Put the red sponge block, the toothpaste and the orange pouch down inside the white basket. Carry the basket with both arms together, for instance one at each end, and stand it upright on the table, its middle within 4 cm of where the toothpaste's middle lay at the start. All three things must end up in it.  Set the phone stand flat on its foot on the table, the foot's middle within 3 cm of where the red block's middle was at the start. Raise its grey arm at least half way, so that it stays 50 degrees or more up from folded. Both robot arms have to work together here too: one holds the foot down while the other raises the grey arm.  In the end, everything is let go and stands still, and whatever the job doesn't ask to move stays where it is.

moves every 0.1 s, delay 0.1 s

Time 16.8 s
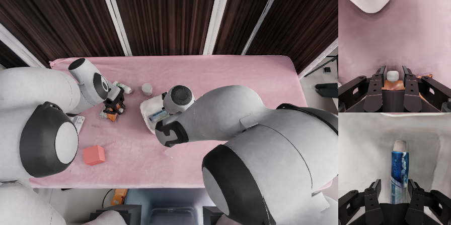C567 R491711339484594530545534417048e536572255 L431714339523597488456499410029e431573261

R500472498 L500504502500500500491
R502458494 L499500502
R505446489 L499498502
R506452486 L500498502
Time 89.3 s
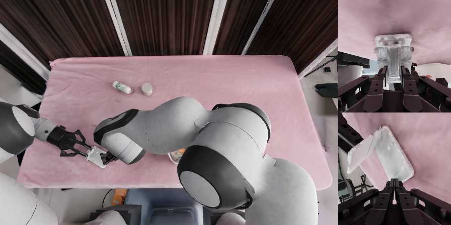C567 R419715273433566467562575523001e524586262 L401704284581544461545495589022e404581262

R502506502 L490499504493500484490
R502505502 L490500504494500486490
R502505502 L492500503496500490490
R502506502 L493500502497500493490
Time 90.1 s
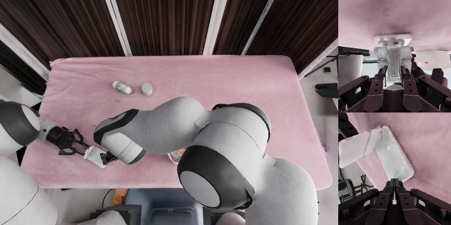C567 R419715273433566467562575523001e524586262 L399704285587528459545495589022e398591268

R502505502 L495501501
R502506502 L495501501
R502506502 L495501501
R502505502 L495501501
R502505502 L495501501
R502506502 L495501501
R502506502 L495501501
R502505502 L495501502500500499522
R502505502 L494500502500500499522
R502505502 L493500502500500499522
R502506502 L491500502500500499516
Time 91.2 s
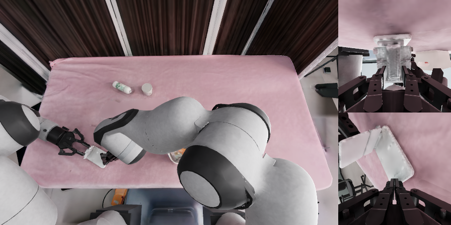C567 R419715273433566467562575523001e524586262 L400704286587528459545494589034e398591268

R502506502 L485497502
R502505502 L481494503
R507498504 L473490507
R512490506 L467487509
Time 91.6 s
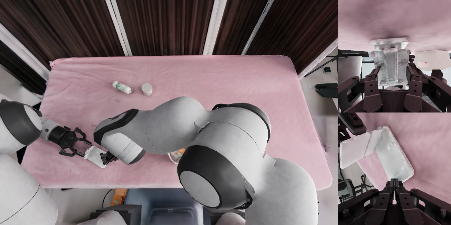C567 R419715273433566467562575523001e524585262 L400705286587527458545493589044e397593268

R519470510 L461469511
R527450513 L456454512
R527428509 L460436508497500501500
R526413500499498498499 L465425504496501502500
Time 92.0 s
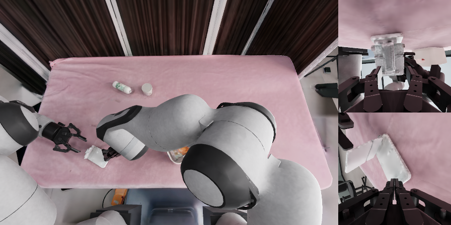C567 R420711278431565468561576522001e526583261 L394700291588527460544490589044e395593268

R523428490500498496499 L474438498495501503500
R521451482500497495499 L481455493495501504500
R518475478500497494499 L485472489495502504500
R516489478498497495499 L486482486494502504500
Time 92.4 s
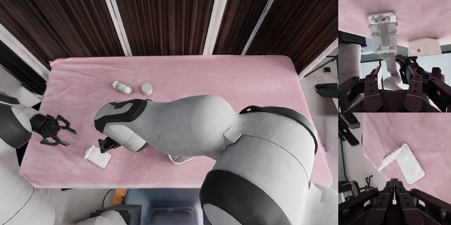C567 R423693282430564469560577523001e531572252 L390687295588527461543488590044e395589265

R513495481498498495499 L487486485494502503500
R512494484498498496499 L487486485494502503500
R509491488499498497499 L488487488495501503500
R506489492 L490488493497500503500
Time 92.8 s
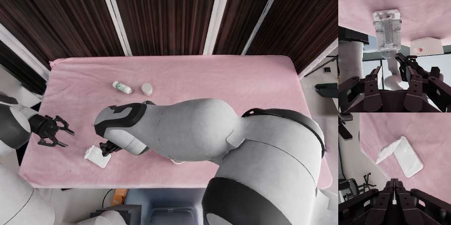C567 R425694279432566467562575523001e532571250 L388685293588526459544492589044e395588264

R504489497 L494491497
R503492499 L498495500
R502496501
L502502500
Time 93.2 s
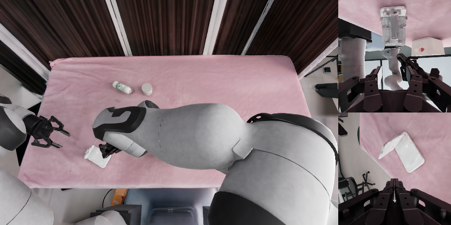C567 R427691277434567467563574524001e533568247 L386682291587528459544494590044e395587262

R499503501 L503504500
R498504501 L503504500
R497503501 L503504500
R496503501 L503504499
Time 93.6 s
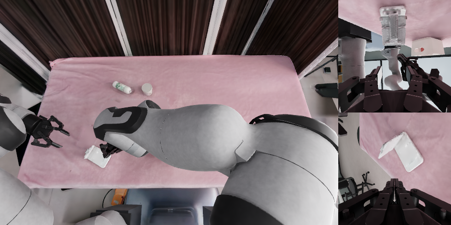C567 R427690277434567467563574524001e533568246 L386682291587528459544494590044e395586262

R496503501 L502504499
R496503501 L501503499
R496503501 L500503500
R497503501 L499502500
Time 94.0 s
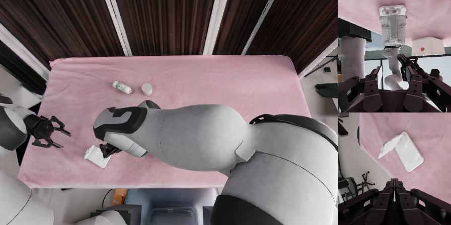C567 R427690277434567467563574524001e533568246 L387682291587527459544495590044e395587263

R497503502 L499502501
R497502503
R497500503
R497500503
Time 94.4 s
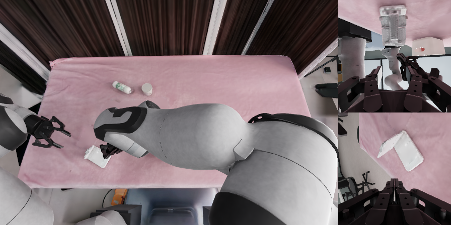C567 R427691277434567466563574523001e533568247 L387682291587527459544495590044e395587263

R498499503
hold
hold
hold
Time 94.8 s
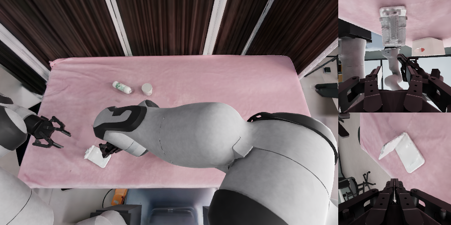C567 R426691277433567466563574523001e533568247 L386683291587527459544495590044e395587263

hold
hold
hold
hold
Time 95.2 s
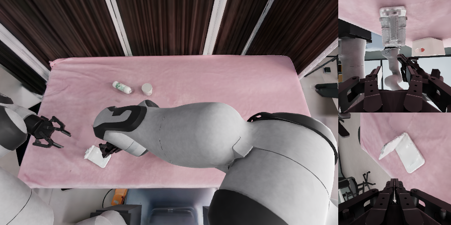C567 R426691277433567466562574524001e533568247 L386683291587527459544495590044e395587263

hold
hold
hold
hold
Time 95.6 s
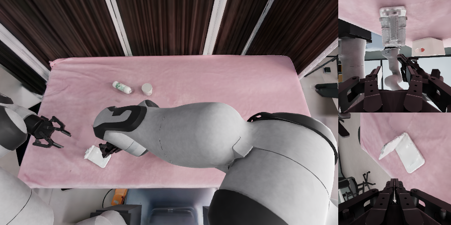C567 R426691277433567466562574524001e533568247 L386683291587527459544495590044e395587263

hold
hold
hold
hold
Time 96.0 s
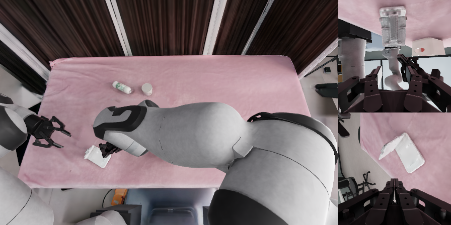C567 R426691278433567467562574524001e533568247 L386683291587528459544494590044e395587263

done
